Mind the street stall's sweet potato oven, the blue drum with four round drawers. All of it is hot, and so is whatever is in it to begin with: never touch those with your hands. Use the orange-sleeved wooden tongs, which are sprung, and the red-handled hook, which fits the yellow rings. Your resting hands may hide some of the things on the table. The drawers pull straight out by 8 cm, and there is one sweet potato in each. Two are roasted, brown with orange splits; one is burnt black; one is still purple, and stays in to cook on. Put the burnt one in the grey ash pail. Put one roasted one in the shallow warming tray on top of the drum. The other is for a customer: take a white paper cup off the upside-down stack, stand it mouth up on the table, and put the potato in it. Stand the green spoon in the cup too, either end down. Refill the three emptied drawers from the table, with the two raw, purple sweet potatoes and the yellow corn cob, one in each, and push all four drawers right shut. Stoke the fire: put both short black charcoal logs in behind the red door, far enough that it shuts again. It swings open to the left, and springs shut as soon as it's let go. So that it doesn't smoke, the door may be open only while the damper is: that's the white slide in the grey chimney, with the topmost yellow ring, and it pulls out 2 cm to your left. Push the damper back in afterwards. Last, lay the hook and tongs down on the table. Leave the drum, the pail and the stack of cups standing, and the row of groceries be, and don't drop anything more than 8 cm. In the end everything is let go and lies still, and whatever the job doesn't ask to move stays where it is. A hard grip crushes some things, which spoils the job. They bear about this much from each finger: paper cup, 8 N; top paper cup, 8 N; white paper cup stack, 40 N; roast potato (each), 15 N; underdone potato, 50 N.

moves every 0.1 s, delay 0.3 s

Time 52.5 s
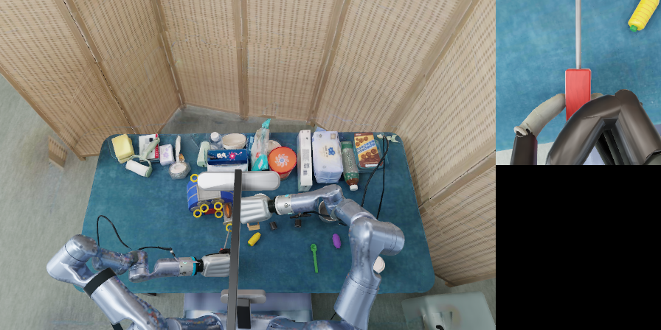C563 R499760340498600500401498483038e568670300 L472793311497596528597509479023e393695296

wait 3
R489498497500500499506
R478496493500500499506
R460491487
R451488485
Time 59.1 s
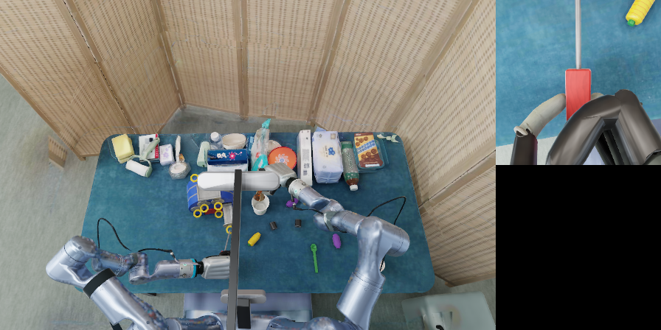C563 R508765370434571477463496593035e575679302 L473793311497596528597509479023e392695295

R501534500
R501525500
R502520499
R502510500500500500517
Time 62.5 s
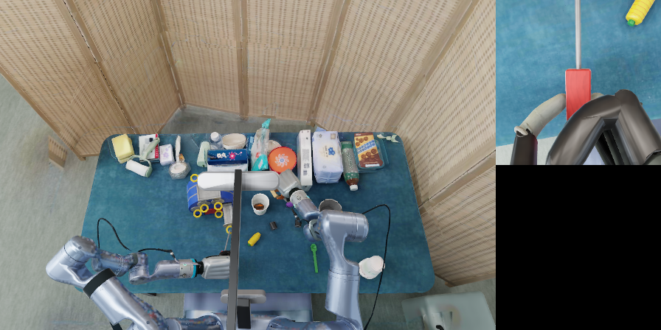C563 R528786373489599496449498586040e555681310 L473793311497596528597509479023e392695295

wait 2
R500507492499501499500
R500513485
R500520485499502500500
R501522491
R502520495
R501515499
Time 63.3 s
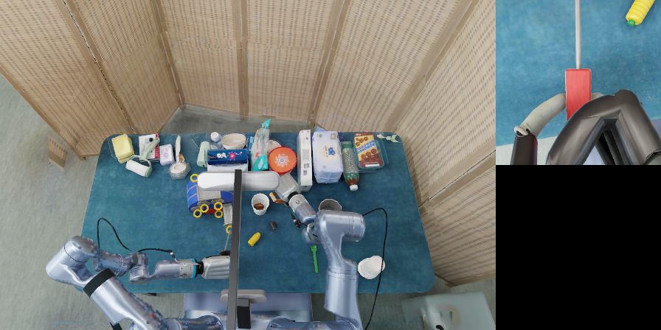C563 R528791369489599496450499587040e553684311 L473793311497596528597509479023e392695295

R501507501500501500477
R500503500500500500477
R500500501500500500489
R500500501500500500491
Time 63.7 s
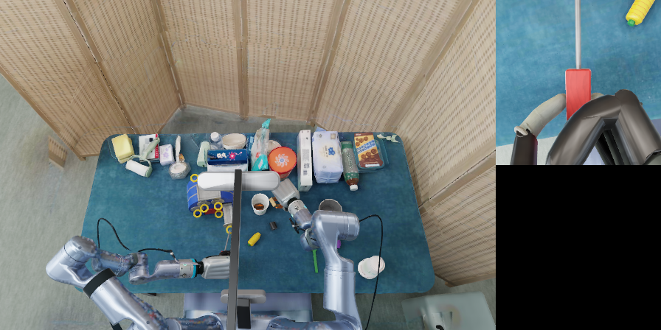C563 R528797368489599495451499587036e553689312 L473793311497596528597509479023e392695295

R500500500500500500491
R500500500500500500491
R500490500
R500480500
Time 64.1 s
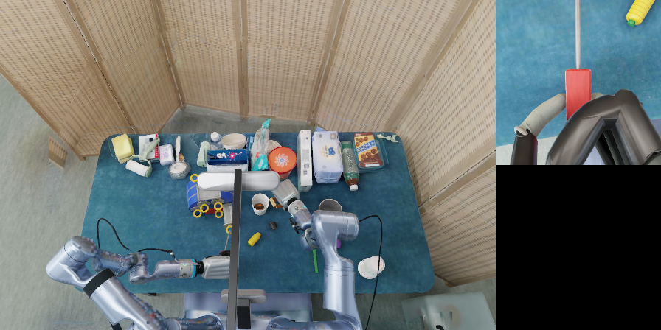C563 R528797368490599495451499587035e553688312 L473793311497596528597509479023e392695295

R499473502
R499473502
R500484501
R500494501
hold
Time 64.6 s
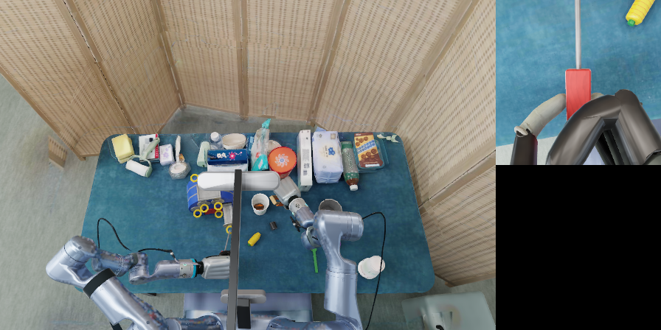C563 R528790368490599495451500587035e553683311 L473793311497596528597509479023e392695295

hold
hold
R492491495500494500490
R485483489500489500490
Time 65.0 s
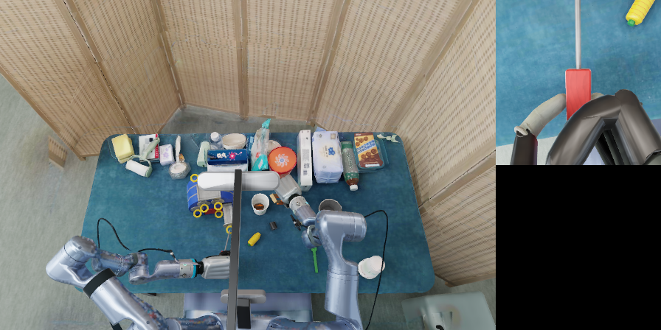C563 R528788368490599495451499587035e554679309 L473793311497596528597509479023e392695295

R475474483501481500490
R469469477501476500490
R467468476501474500490
R467471476501473500490
R467474477501473500490
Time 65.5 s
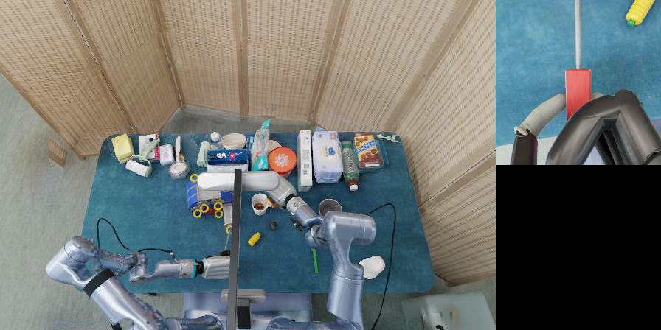C563 R519779361491599493431499573035e558673305 L473793311497596528597509479023e392695295

R468476479502473499490
R468478480502473499490
R467479480502472499490
R466479480503471500490
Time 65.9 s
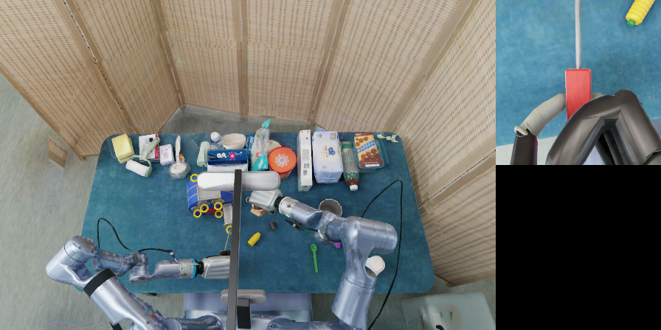C563 R504768350492599488410498543035e563667300 L473793311497596528597509479023e392695295

R466481479503471499490
R468484479502473499490
R468484481501474500490
R483507489500484500490
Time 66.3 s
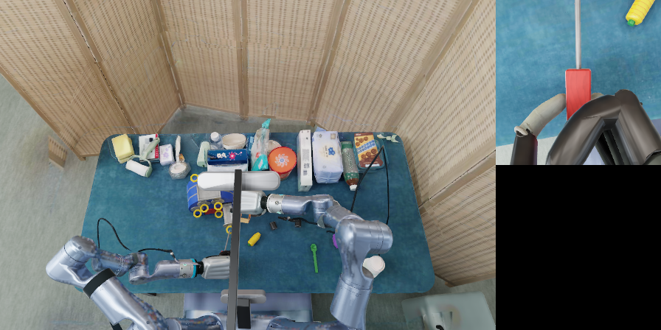C563 R491759342497599488400497506035e558666300 L473793311497596528597509479023e392695295

R495528497501493499490
R498536502
R492531507
R490526508
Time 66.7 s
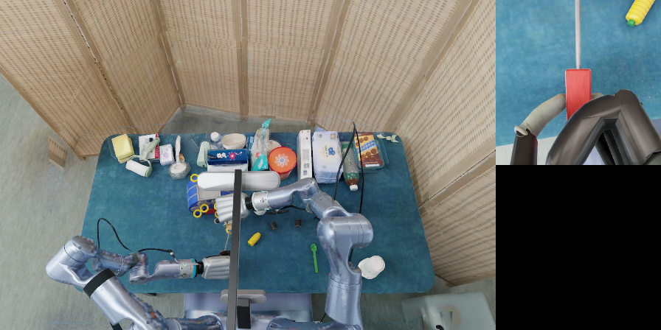C563 R483760337500599489402498482035e551670304 L473793311497596528597509479023e392695295

R491523506
R493517504
R496514502
R498508501500500501517
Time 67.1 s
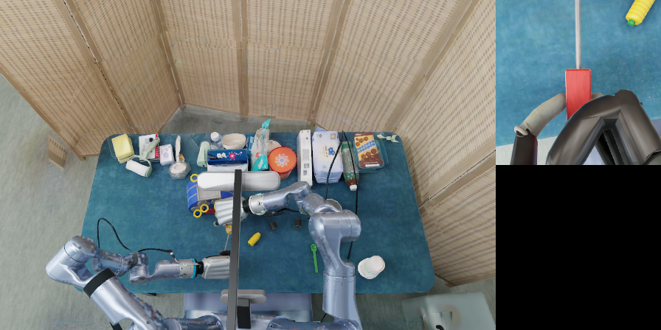C563 R480770340500599489402498482035e549677308 L473793311497596528597509479023e392695295

R499503500500500501517
R499500501500500500511
hold
hold
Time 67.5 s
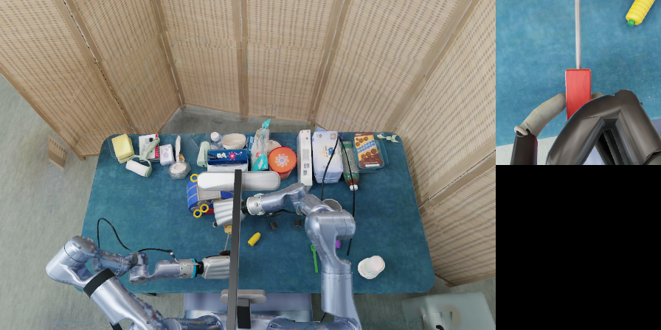C563 R479775340500599489402498482037e548682310 L473793311497596528597509479023e392695295

hold
R503492498
R505483497
R509476495
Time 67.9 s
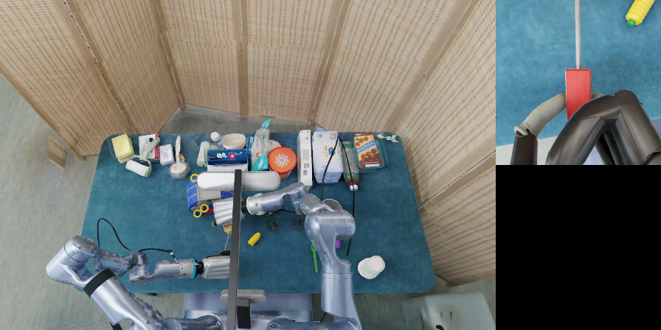C563 R478775341500599489402498482040e548681310 L473793311497596528597509479023e392695295

R512474492
R509472493
R503470497
R501470499
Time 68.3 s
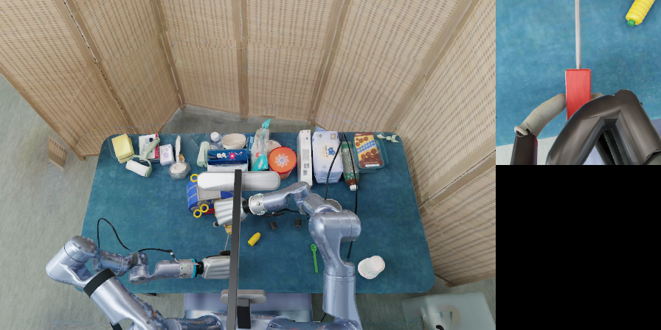C563 R482767338500599488402498482040e550675307 L473793311497596528597509479023e392695295

R501471499
R515471503505493502500
R529470508509487503500
R532477510508489501500
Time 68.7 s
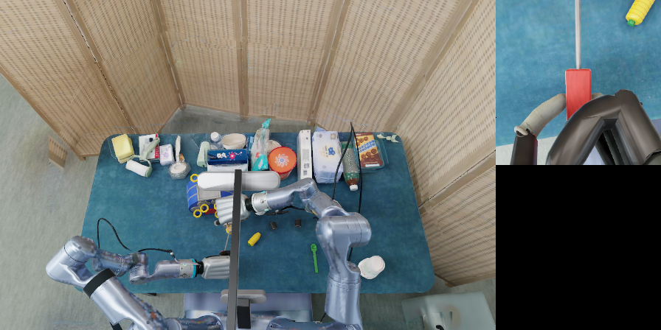C563 R483755337500599488402498482040e552668303 L473793311497596528597509479023e392695295

R525482507507491501500
R513490503504495501500
R505496501
hold
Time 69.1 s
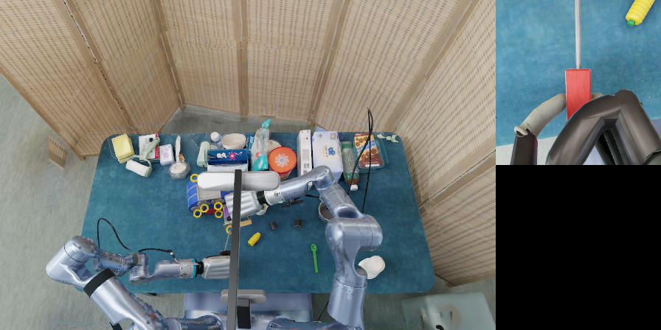C563 R492747339498600498405498468040e556666301 L473793311497596528597509479023e392695295

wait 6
L499500510
L497500520
L495499532
L494500537
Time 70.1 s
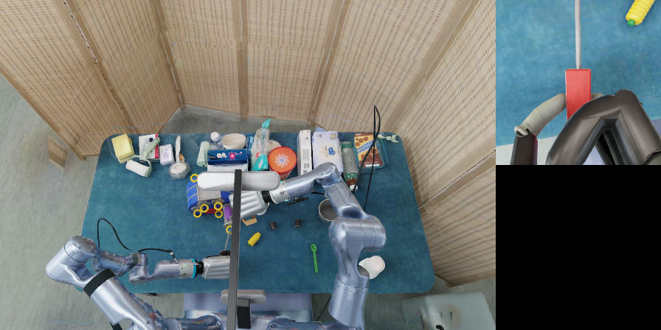C563 R494745339498600500406498465040e557666301 L472793311497596527597508479023e393695296

L493500540
L494500539
L495499530
L496499522501501501490
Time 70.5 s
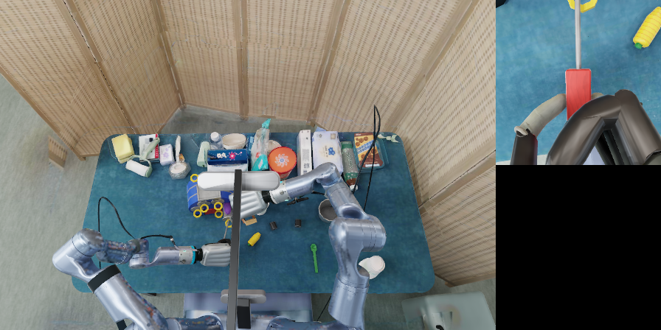C563 R494745339498600500406498465040e557666301 L471793324498596526597508479023e398692300

L498500516
L498500515
L499500508
L499499504
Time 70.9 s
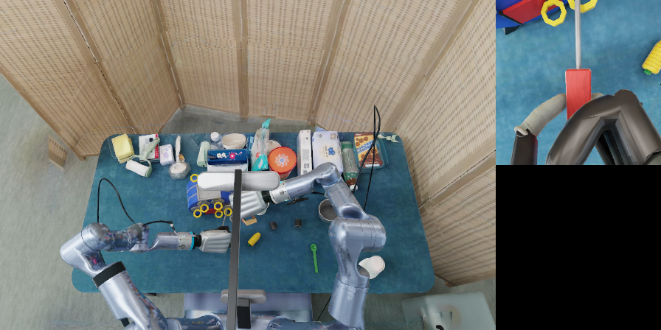C563 R494745339498600500406498465040e557666301 L469793333497596527597509478023e402692303

L500490497
L501482492
L503468487
L504459485
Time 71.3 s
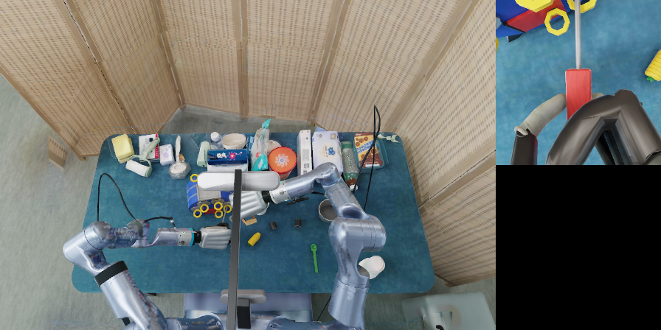C563 R494745339498600500406498465040e557666301 L469792335497596527597509478023e403689302

L496459491
L486466497
L478485505
L476499510
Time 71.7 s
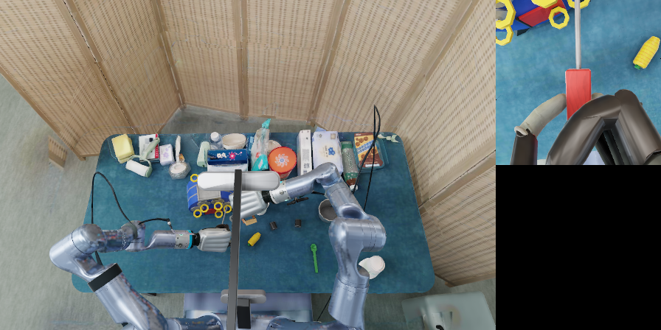C563 R494745339498600500406498465040e557666301 L469778329498596526597509478023e402679298

L483505508
L494502503
L501506499
L500513500
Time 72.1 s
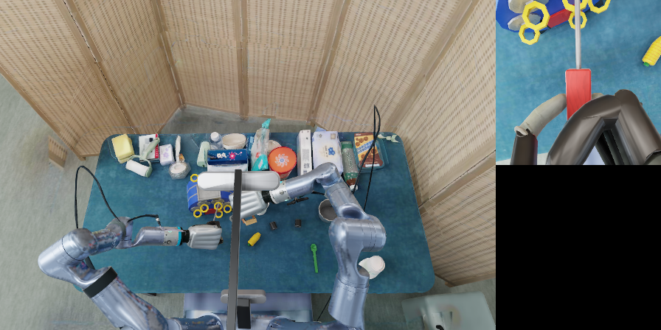C563 R494745339498600500406498465040e557666301 L461775332497596527597510478023e401675294

L500517500
L499517501
L501510494
L502504488
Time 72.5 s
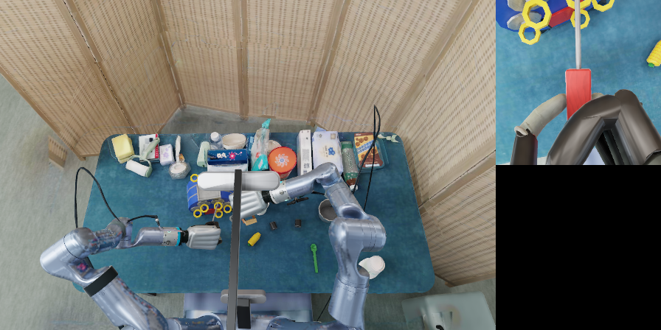C563 R494745339498600500406498465040e557666301 L461778331497596528597509478023e400677295

L504500477
L504500471
L505500466
L506500464
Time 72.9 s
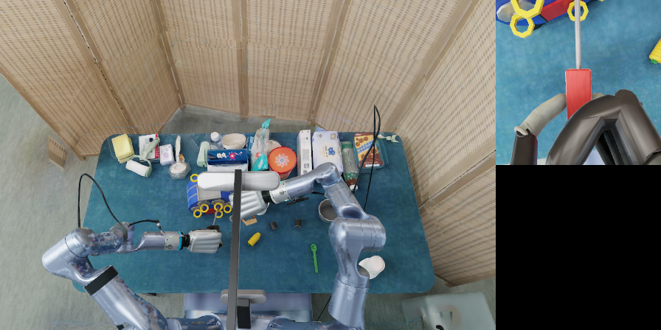C563 R494745339498600500406498465040e557666301 L462781327497596528597510478023e399680295

L505500466
L505500468
L503500482
L501500493
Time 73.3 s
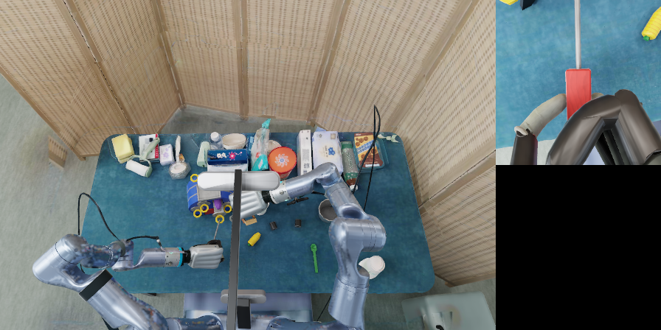C563 R494745339498600500406498465040e557666301 L464781316497596528597510478023e396679292

hold
hold
R494500500 L498500510
R488500499 L497500520
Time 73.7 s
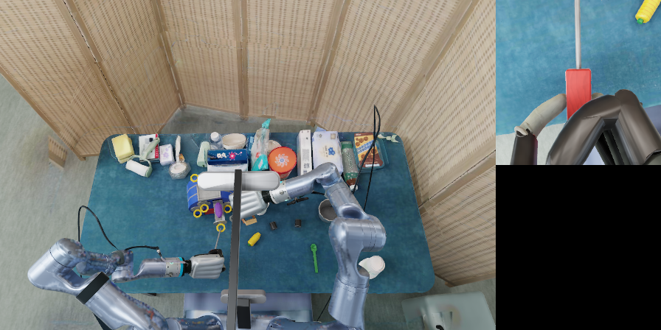C563 R494745339498600500406498465040e557666301 L465781309497596527597509478023e394680290

R483499497 L496499532
R483500496 L495499536
R489500497 L494499539
R496501498 L494500539503501500490
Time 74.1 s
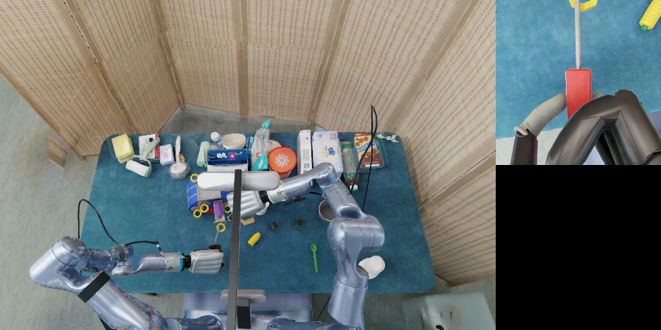C563 R491745340498600500406498466040e556666301 L464781314497597526597509479023e395679291

L496500530
L497499521
L498499515
L498499514
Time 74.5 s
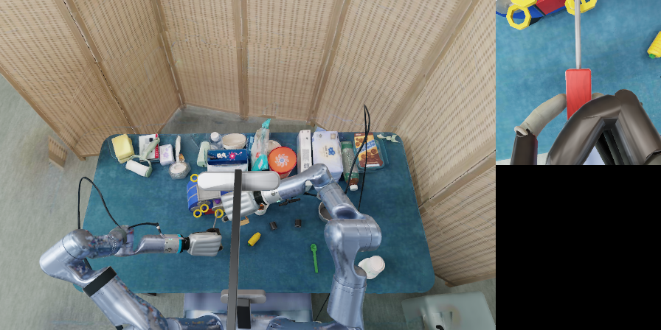C563 R488744339498600500406498465040e555665300 L462781330497596528597509478023e399680295

L499500509
L500500504
L501494498
L502488493
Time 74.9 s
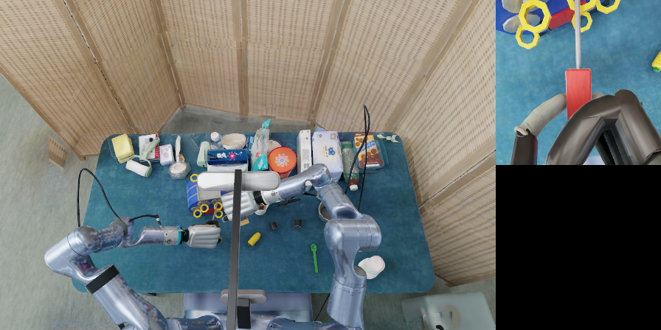C563 R488745339498600500406498465040e555665300 L461781334498596528597509478023e400681297

L502481493
L501478497
L486486497
L473495494
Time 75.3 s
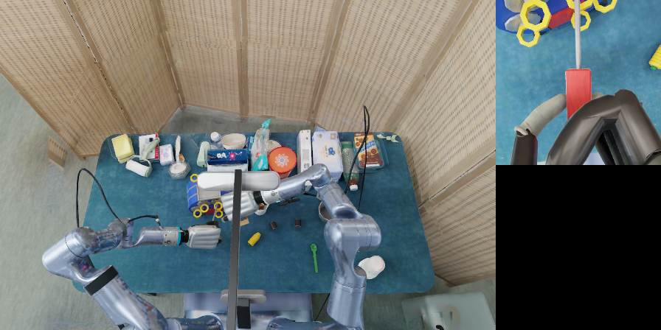C563 R488745339498600500406498465040e555665301 L461777332498596528597509478023e400678295

L466503495
L468503498
L480502500
L492501500
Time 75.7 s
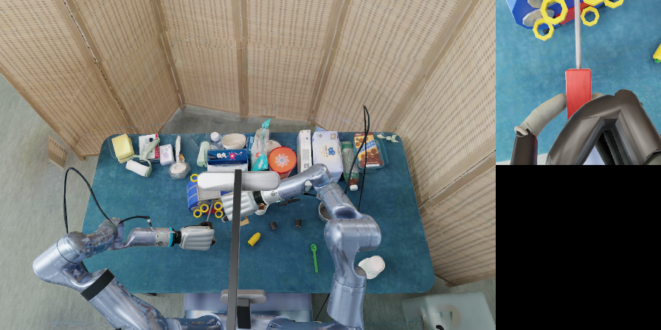C563 R488745339498600500406498465040e555665301 L453774330498596528597509477023e399675291

L500506500
L500513500
L500517500
L500517500
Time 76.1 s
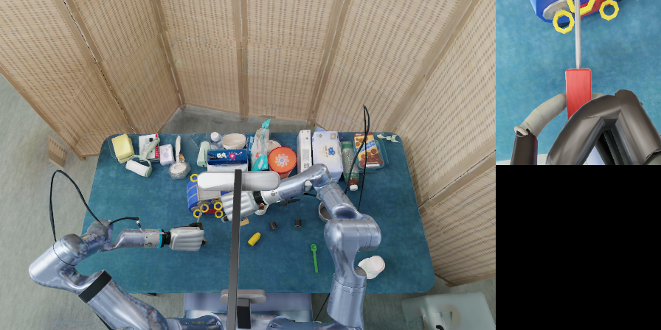C563 R488745339498600500406498465040e555665301 L449775329497596528597509478023e397676291

L501510494
L502504488
L504500478
L504500472
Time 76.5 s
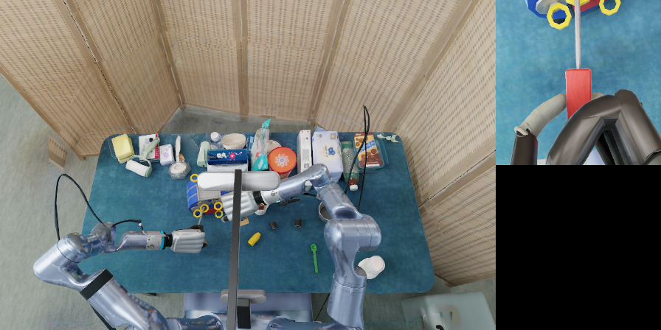C563 R488745339498600500406498465040e555665301 L449781329497596529597509478023e395680292

L505500466
L506500463
L506500465
L505500468
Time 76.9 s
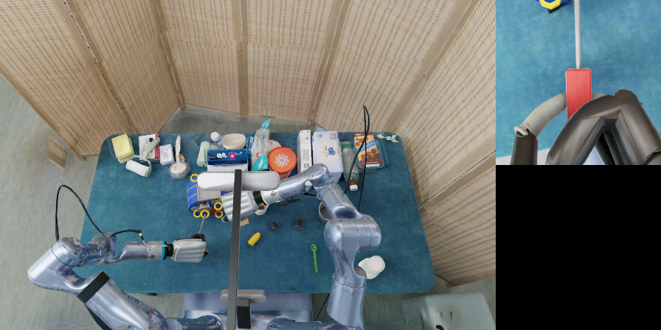C563 R488745339498600500406498465040e555665301 L450781321497596529597510478023e394679289

L502500481
L500501493
L499501500
hold
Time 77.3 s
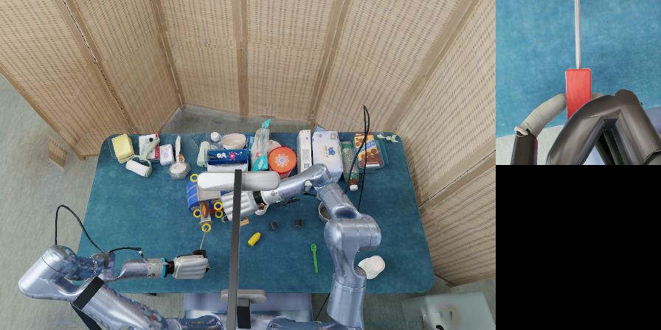C563 R488745339498600500406498465040e555665301 L452781308498596529597509478023e391678285

R488503498500502500500
R477506495500504500500
R461510490500506500500
R451514489500509499500
R447515487500509499500
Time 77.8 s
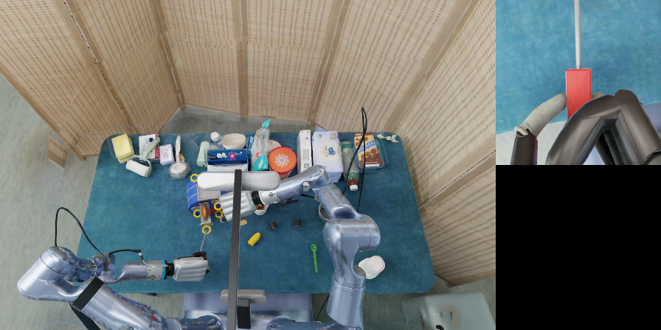C563 R485746338498600500406498467040e553665300 L452781307498596528597509478023e391678285

R448515488500509500500
R465518494500506500500
R482522500499503500500
R494524507
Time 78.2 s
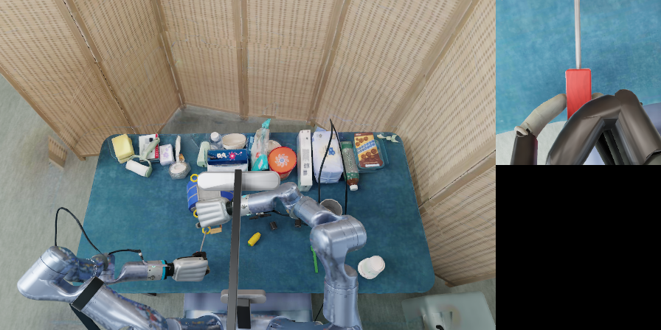C563 R463752333498600501402499480040e545665300 L452781307497596528597509478023e391678285

R498524508
R499520507
R499516505
R499508503500500500476
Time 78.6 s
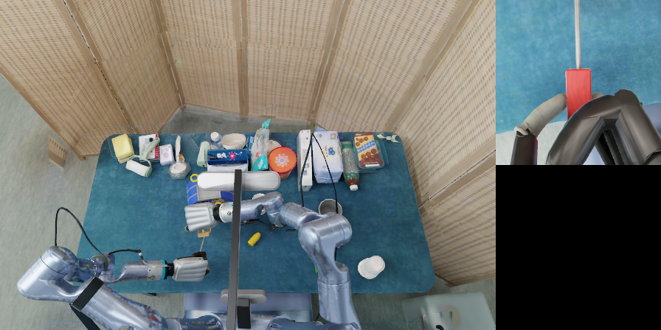C563 R459761334499600501402499482041e541670304 L452781307497596528597509478023e391678285

R500502501500500500476
R500499501500500500490
R500499501500500500491
R500499501501500500491
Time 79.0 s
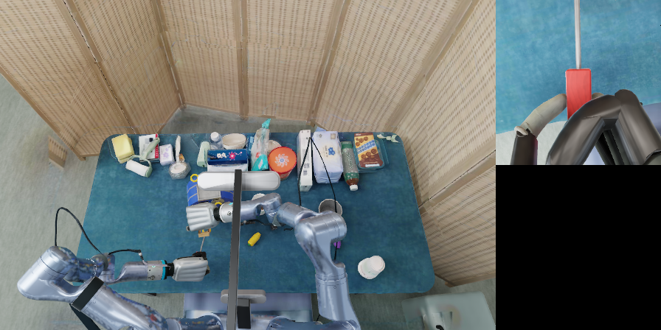C563 R458765335499600501402499482035e540674306 L452781307497596528597509478023e391678285

R501500501500500500491
R501494499
R501488498
R501480495
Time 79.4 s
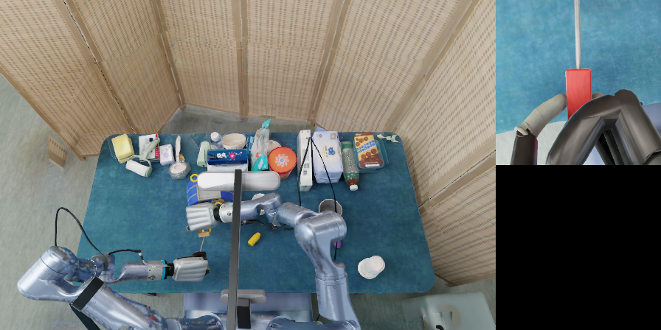C563 R458765335499600500402499482035e540673305 L452781307497596528597509478023e391678285

R501475493
R501476494
R501479495
R502488497
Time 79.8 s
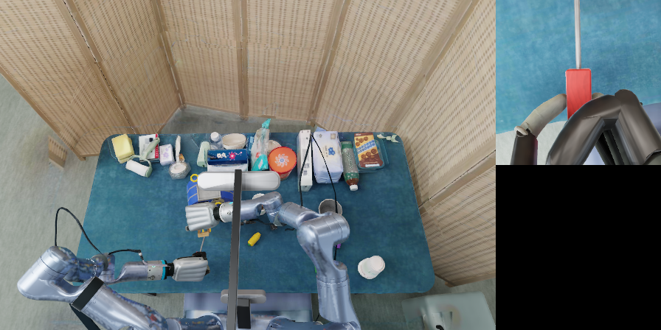C563 R459758333499600500402499482035e541669303 L452781307497596528597509478023e391678285

R501495500
hold
hold
hold
